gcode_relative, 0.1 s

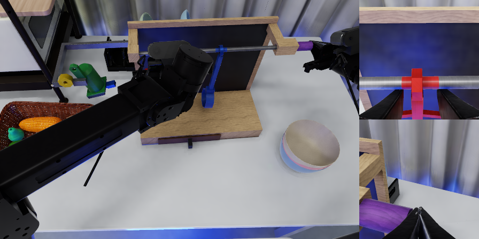R 479 -356 298, 90 34 -26, 35 -94 0, 0. L 443 -5 285, 94 6 -33, 7 -100 1, 30. Camera -4 -4 699, 55 -4 -84, -3 -100 3

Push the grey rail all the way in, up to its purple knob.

T1 G91 G1 X-9.2 Y-3.7 Z-1.8 A0.1 B0.0 C0.2 S0.5
T2 G91 G1 X-3.6 Y-0.5 Z0.9 A0.0 B0.1 C0.0 S30.1
